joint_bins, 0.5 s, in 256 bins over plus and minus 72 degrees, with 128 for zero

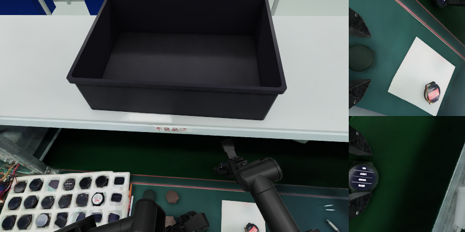R joints -29 -43 31 -91 -47 67 3, 513 -286 5, 38 18 -91, 42 -91 0, 65. L joints -25 10 -67 -113 56 73 38, 246 -181 38, 27 -50 -82, -88 -47 0, 74. Camera 144 -139 1017, 53 9 -84, 8 -99 -6

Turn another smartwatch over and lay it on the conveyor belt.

128 124 122 130 120 127 139 167 124 131 120 134 129 117 127 176
